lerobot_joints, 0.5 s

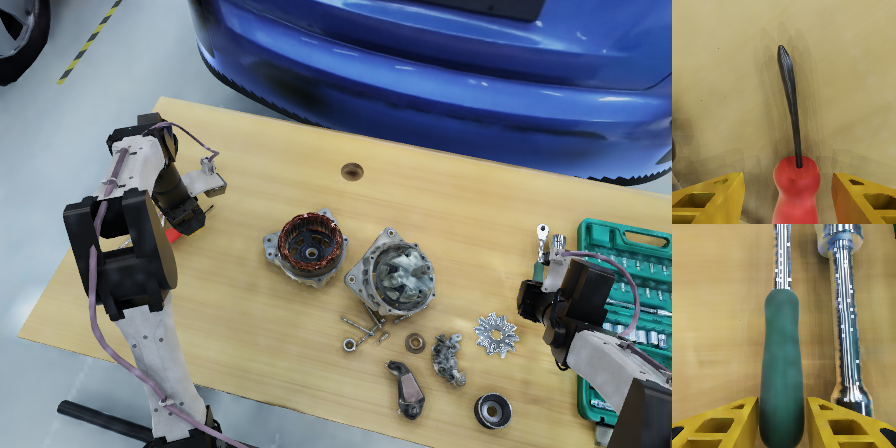R joints -4 105 49 4 -2 -3, 421 -253 29, 62 -1 -79, -1 -100 0, 22. L joints 29 136 110 -65 0 63, 398 450 24, -1 0 -100, -57 -82 0, 44. Camera 47 37 824, 46 12 -88, 26 -97 0
{"right_j1.pos": -4.0, "right_j2.pos": 104.6, "right_j3.pos": 48.6, "right_j4.pos": 3.9, "right_j5.pos": -1.6, "right_j6.pos": -3.0, "right_grip.pos": 24, "left_j1.pos": 28.5, "left_j2.pos": 135.9, "left_j3.pos": 110.0, "left_j4.pos": -64.7, "left_j5.pos": 0.1, "left_j6.pos": 63.5, "left_grip.pos": 46}

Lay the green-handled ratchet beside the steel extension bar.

{"right_j1.pos": -4.2, "right_j2.pos": 105.1, "right_j3.pos": 48.0, "right_j4.pos": 4.7, "right_j5.pos": -2.7, "right_j6.pos": -3.6, "right_grip.pos": 0, "left_j1.pos": 29.4, "left_j2.pos": 134.0, "left_j3.pos": 105.7, "left_j4.pos": -61.3, "left_j5.pos": 2.2, "left_j6.pos": 64.7, "left_grip.pos": 46}
